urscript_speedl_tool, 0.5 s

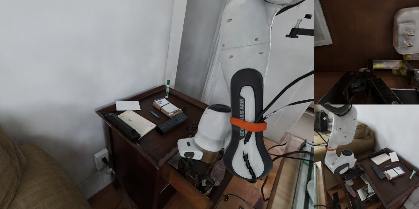R 166 566 317, -11 98 -14, 71 -2 -71, 49. Camera 732, 4 53 84, 100 -8 0

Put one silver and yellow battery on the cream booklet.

speedl(in_tool([0.006, 0.012, -0.070, 0.00, 0.01, 0.01]), a=5)
rq_move(228)
